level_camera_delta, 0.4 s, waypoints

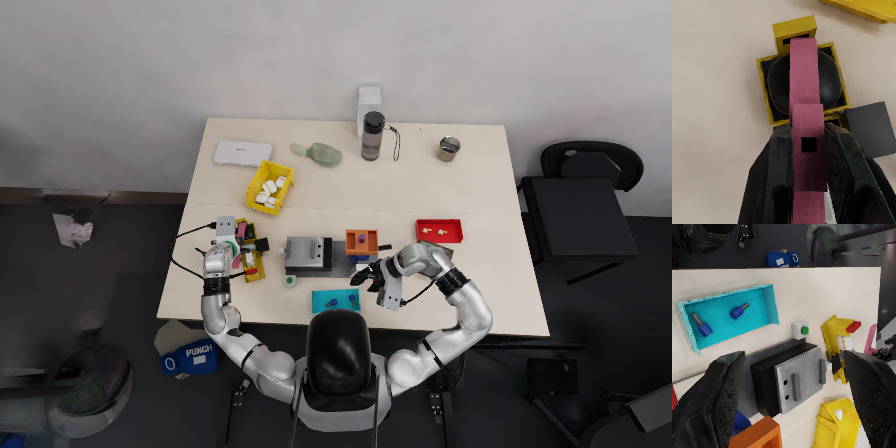R 51 829 205, -64 74 -21, -76 -64 11, 56. L -318 956 384, -2 79 61, 100 0 4, 16. Camera 1058, -1 91 41, 100 2 0

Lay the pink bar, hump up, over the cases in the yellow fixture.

R500500500500500500501 L495502502500500500485
